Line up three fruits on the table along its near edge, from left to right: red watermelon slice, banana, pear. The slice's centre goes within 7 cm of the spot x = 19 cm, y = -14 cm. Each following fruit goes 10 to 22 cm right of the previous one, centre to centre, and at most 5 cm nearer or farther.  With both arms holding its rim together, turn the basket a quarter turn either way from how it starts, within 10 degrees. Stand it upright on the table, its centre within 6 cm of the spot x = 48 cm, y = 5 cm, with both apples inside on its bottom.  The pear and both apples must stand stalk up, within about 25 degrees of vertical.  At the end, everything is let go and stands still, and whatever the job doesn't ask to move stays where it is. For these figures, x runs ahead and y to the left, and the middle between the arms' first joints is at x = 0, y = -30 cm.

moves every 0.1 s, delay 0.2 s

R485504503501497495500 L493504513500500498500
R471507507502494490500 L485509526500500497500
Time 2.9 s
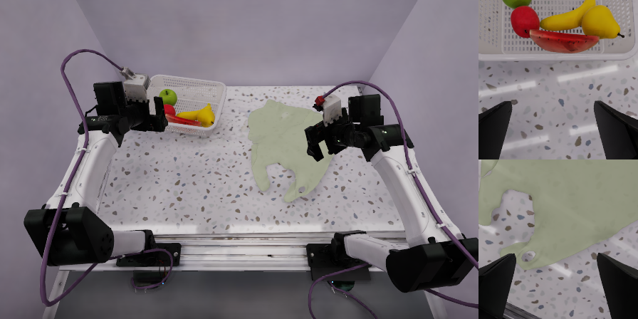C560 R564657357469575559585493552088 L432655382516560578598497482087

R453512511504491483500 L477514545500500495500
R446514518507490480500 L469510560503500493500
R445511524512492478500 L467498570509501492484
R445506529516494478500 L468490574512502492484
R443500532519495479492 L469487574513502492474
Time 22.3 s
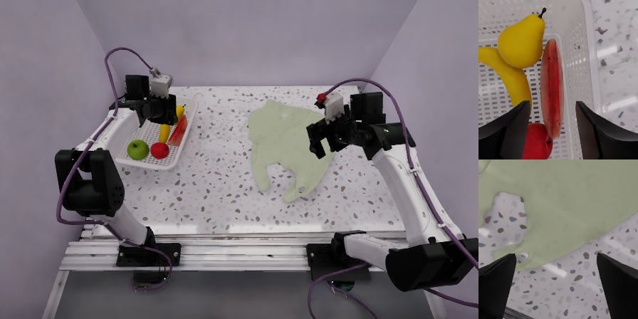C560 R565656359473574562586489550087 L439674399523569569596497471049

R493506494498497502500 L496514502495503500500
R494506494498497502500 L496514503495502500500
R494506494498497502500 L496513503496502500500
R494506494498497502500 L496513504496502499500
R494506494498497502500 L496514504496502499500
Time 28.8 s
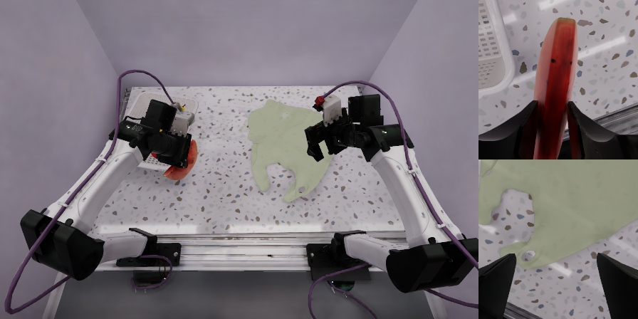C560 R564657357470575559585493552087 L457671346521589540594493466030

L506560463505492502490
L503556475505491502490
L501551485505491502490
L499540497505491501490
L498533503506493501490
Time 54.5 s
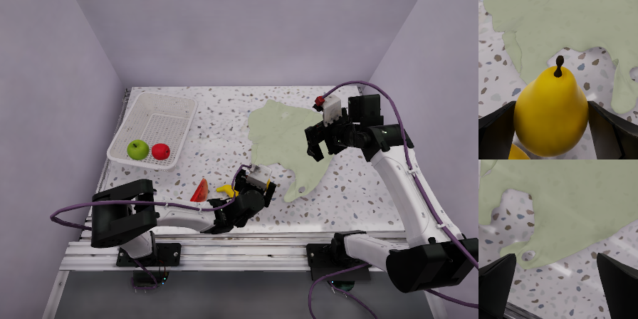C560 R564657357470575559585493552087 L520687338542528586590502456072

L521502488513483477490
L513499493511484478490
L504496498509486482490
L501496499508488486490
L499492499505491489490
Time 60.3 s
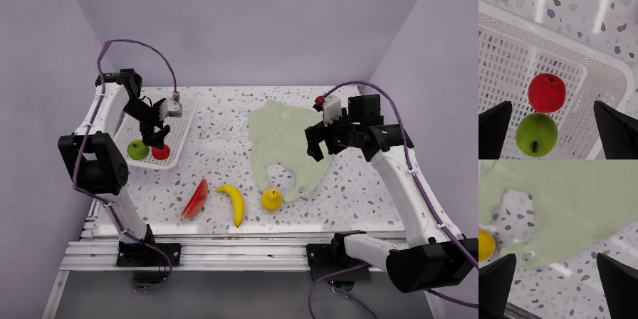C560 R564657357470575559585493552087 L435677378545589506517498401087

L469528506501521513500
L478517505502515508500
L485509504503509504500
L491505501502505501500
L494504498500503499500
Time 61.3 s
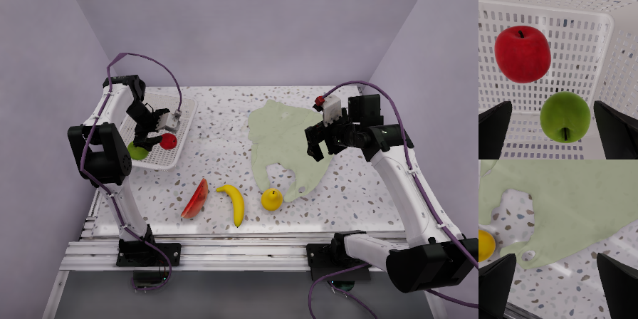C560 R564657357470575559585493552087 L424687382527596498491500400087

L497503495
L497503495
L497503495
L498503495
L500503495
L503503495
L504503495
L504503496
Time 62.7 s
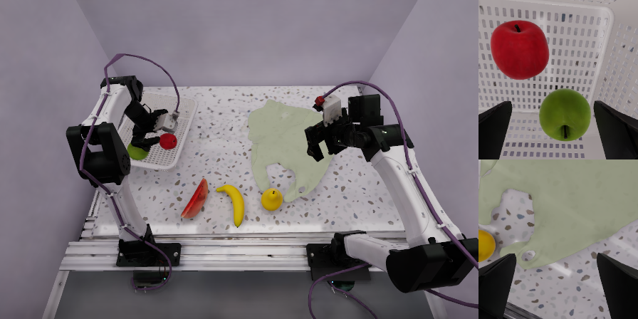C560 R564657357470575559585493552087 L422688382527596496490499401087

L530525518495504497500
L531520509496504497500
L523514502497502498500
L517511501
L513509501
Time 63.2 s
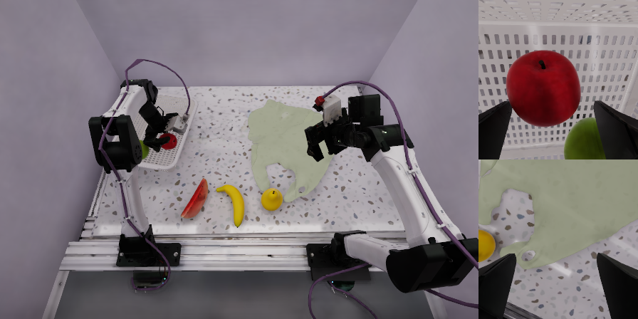C560 R564657357470575559585493552087 L428702389528595487484491402087

L512511501499499498500
L511510499
L511509498
L511506499
L511503499
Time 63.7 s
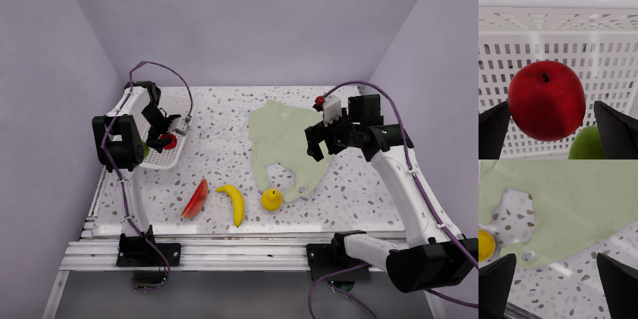C560 R564657357470575559585493552087 L429704389528595486483491402087

L511503499
L511503499
L511503499
L511503499
L510503499
L507503499
L503502499
L500502499
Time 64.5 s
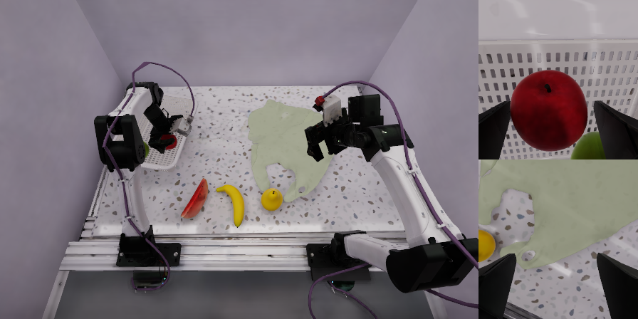C560 R564657357470575559585493552087 L431705389529595486483490402087

L500502499
L500502499
L500502499
L499502499
L499501499
L499502499
L500501499
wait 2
L499501499500499500460
L499501499500499500460
L499501499500500500460
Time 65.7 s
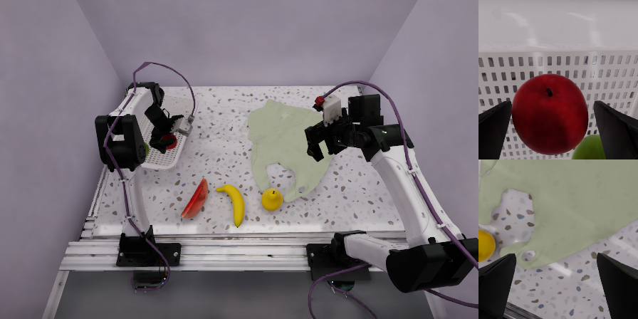C560 R564657357470575559585493552087 L432705389529594486484490402082

L499500499500500500460
L499500500500500500460
L499500499500500500460
L500488501500496496490
L501477503500493492490
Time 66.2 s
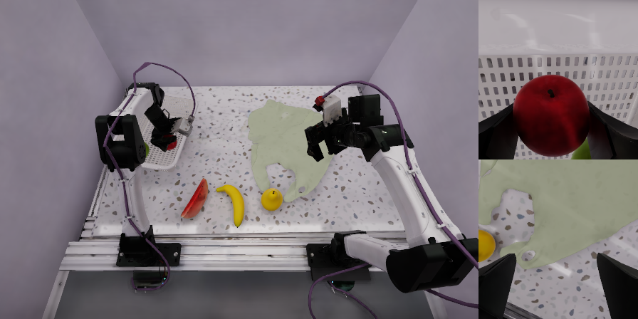C560 R564657357470575559585493552087 L432705389530594486484490402063

L503474509501488486490
L502471515502485482490
L500478520502482479490
L500485520502481478490
L503489521502482477490
L505489522504482477490
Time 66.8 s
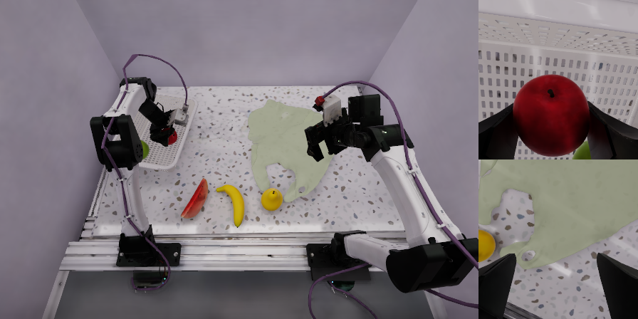C560 R564657357470575559585493552087 L433700393546589492496493400063

L505487528507482477490
L504486532510481477490
L504488532510481477490
L504490529510481476490
L503487531512481477490
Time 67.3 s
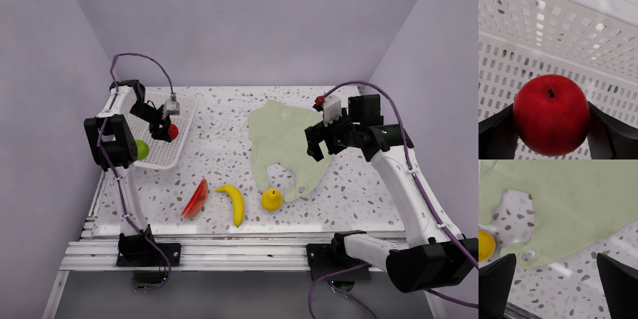C560 R564657357470575559585493552087 L435700399567574505515493401063

L502482534514481477490
L500473538518481479490
L500471541520481480490
L499472541521481481490
L497472543522481482490
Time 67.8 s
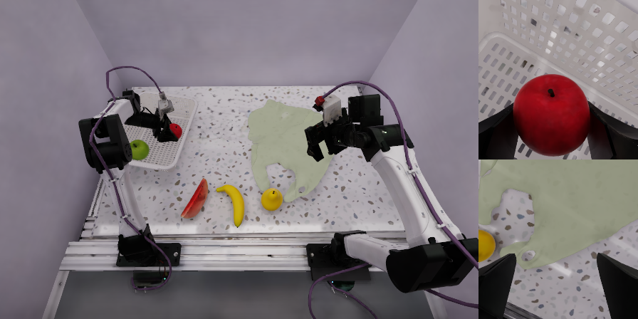C560 R564657357470575559585493552087 L438704404581554524536487407063

L494479540522483485490
L492487537521485488490
L490491530519488493490
L488496525515489497490
L488497520511492499490
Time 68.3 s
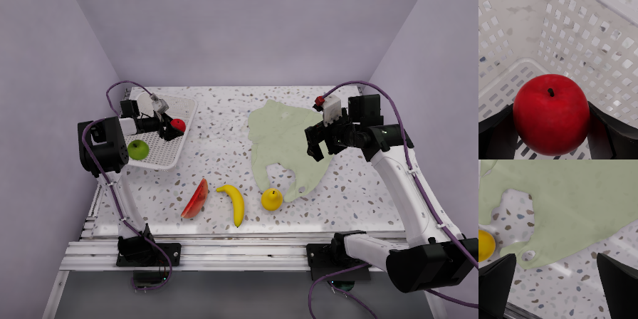C560 R564657357470575559585493552087 L441704411584531545550490414063

L488497516508493501490
L488497513506494502490
L488497510504495502490
L488497510504495503490
L488498509504495503490
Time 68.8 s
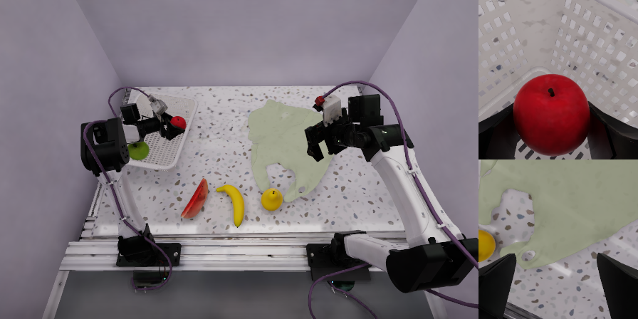C560 R564657357470575559585493552087 L441703414583523551554494416063

L488497509504495503490
L488497509504495503490
L488498509504496503490
L488497509504496503490
L488497509504496503490
L488498509504496503490
L488497510504496503490
L494499504502498502526
L499500499500500500526
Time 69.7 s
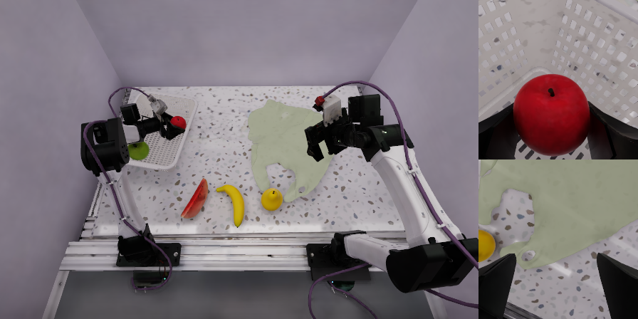C560 R564657357470575559585493552087 L441703414583523551554493416063

L499500500500500500525
hold
L492486497500500502500
L486471494500500504500
L481450493498500508500
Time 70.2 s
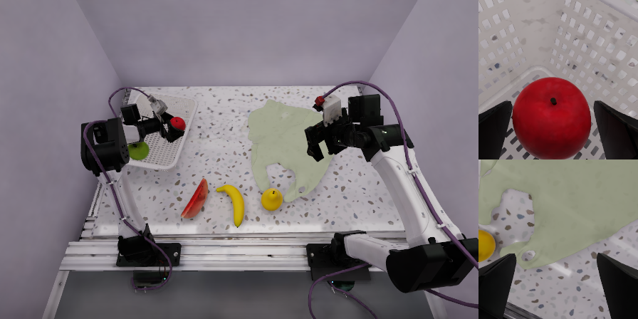C560 R564657357470575559585493552087 L441704413583524551554491416087

L475426496500499513500
L472424500500499518500
L472435499499498522500
L475466493496498522500
L477494488492497521500
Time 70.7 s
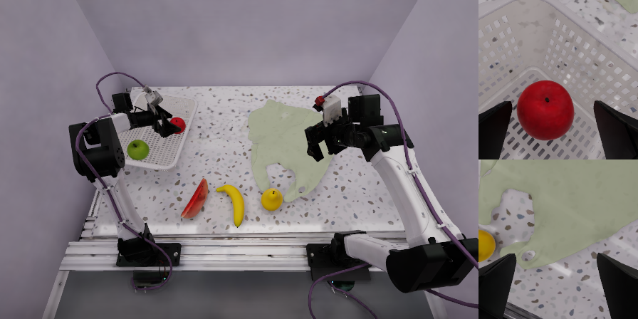C560 R564657357470575559585493552087 L438691411582533547553489416087

L481502490495498517500
L483496497499498513500
L486488505504499510500
L487483509507499508500
L488481511508499507500
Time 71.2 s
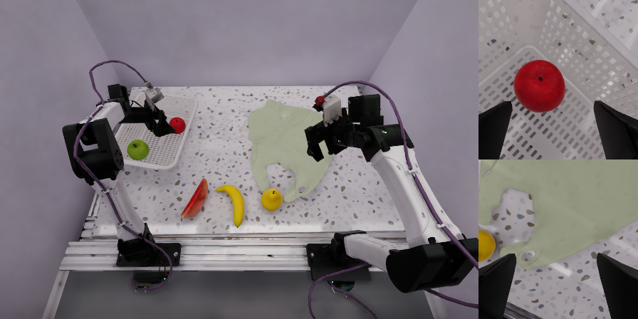C560 R564657357470575559585493552087 L434691405576550542555486418087

L489481512509499507500
L489481512509499506500
L489481512509499506500
L489480512509500506500
L489480512509500506500
L489480512509499506500
L489480513509499506500
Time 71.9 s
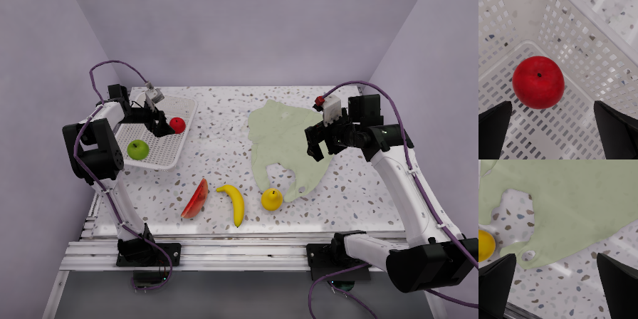C560 R564657357470575559585493552087 L434691405575552542555486418087

L489480513509499506500
L500500500500500500500
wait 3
L494487497499503504500
L489474494498506508500
L490469492498511514500
L490468493499515519500
L493478486497517523500
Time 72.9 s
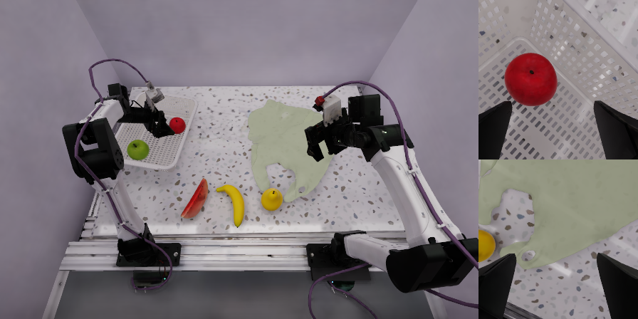C560 R564657357470575559585493552087 L434689403575554537553484417087

L495487481495518525500
L498492477494519526500
L496490478496519527500
L492488480498518527500
L489487481499518528500
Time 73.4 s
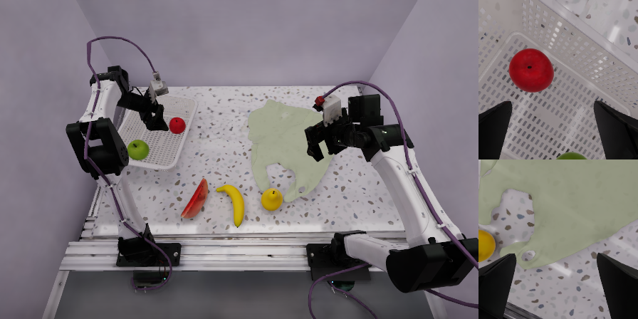C560 R564657357470575559585493552087 L433681401567570523539492408087

L488487482500518528500
L487486482501518529500
L487485483502518529500
L486480483504517529500
L485472486507518529500
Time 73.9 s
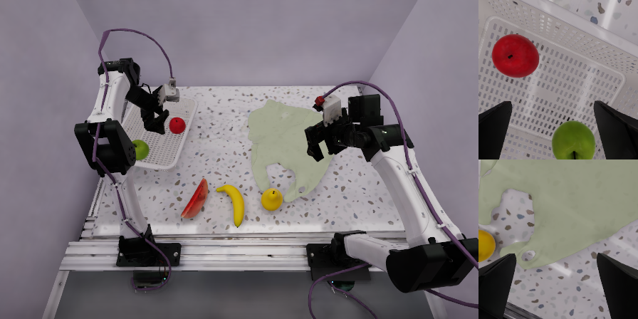C560 R564657357470575559585493552087 L433679395549587509521498402087

L484465487508518529500
L484463487508517527500
L484466487507516525500
L485480491505511519500
L486493493504507514500
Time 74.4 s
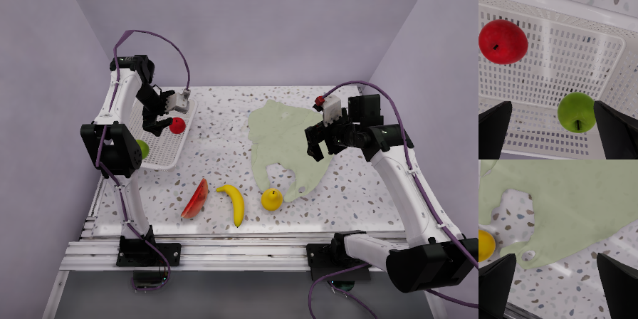C560 R564657357470575559585493552087 L432675391525597504501503400087

L487496495504504509500
L489492500505503507500
L491484506508503505500
L492480506508503505500
L493480505508503505500
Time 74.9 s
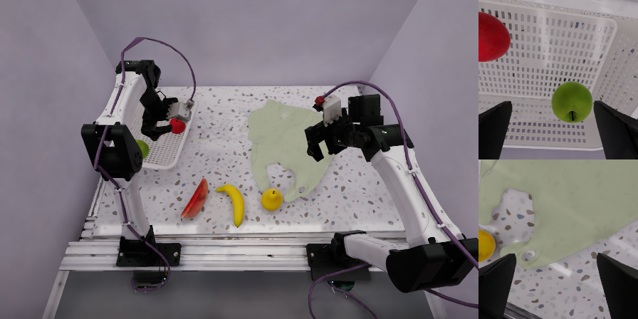C560 R564657357470575559585493552087 L431677387515599499495500400087

L493480504508503505500
L493480504508502504500
L493480504507502504500
L493480503507502504500
L493481503506502504500
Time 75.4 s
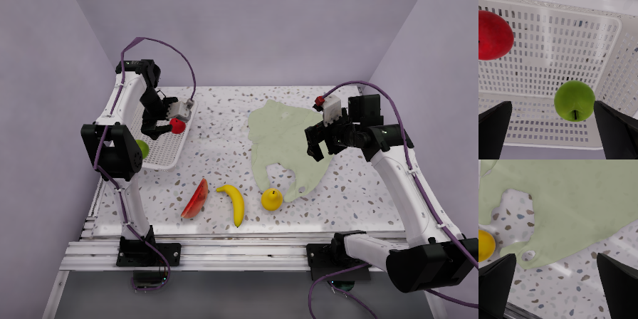C560 R564657357470575559585493552087 L430677388515599500495501400087

L493481503506502504500
L493481503506502504500
L494481503507502504500
L494481504507502504500
L494481504507502504500
L494483503506502503500
L495485503505502503500
L495485503505502503500
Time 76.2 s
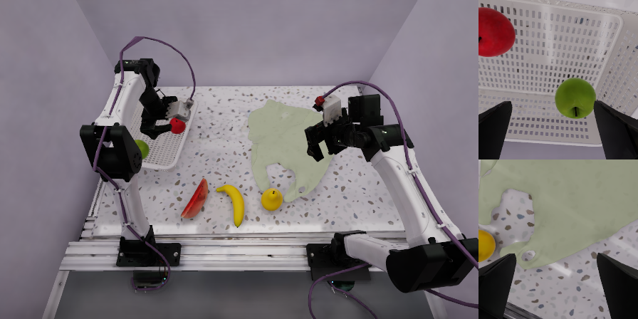C560 R564657357470575559585493552087 L430676388514599502494502400087

L496485502505502503500
L495485503505502503500
L495485503505501503500
L495485503505501503500
L496485503505501503500
L496485503505501503500
L496485503505501503500
L495485503505501503500
L495485503505501503500
L496486503505501502500
L497486503505501502500
L497487503505501502500
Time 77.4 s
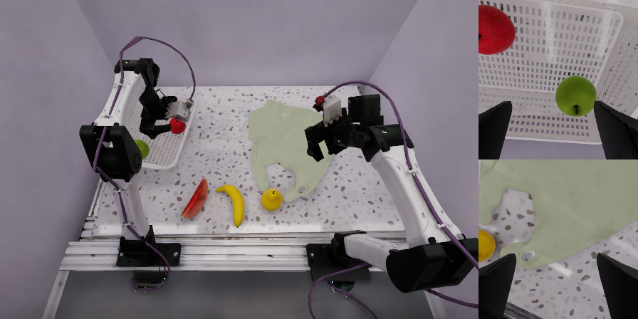C560 R564657357470575559585493552087 L429676388513599502494503400087

L497487503505501502500
L497488503504501502500
L498489502504501501500
L498489502504501501500
L498490502504501501500
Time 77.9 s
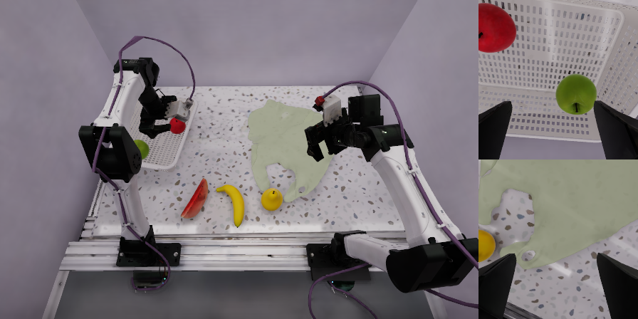C560 R564657357470575559585493552087 L429675388512599503494504400087

L498490502504501501500
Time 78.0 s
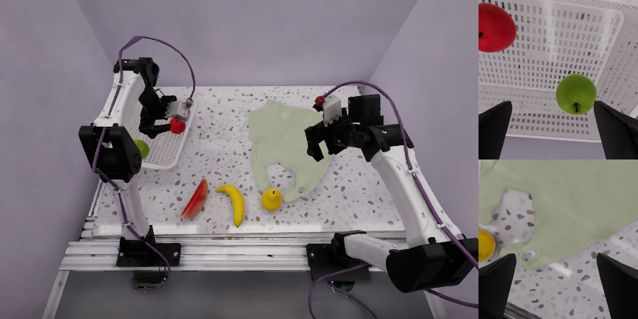C560 R564657357470575559585493552087 L429675388512599503494504400087

done
